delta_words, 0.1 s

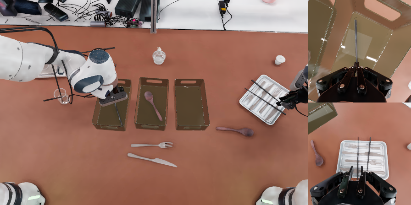R 639 881 453, -26 94 22, 66 1 75, 30. L -190 943 484, 0 100 0, -94 0 -35, 5. Camera 961, 2 89 45, 100 -2 0

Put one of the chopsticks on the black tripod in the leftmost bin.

R right 0 close 1 L right 1 open 15
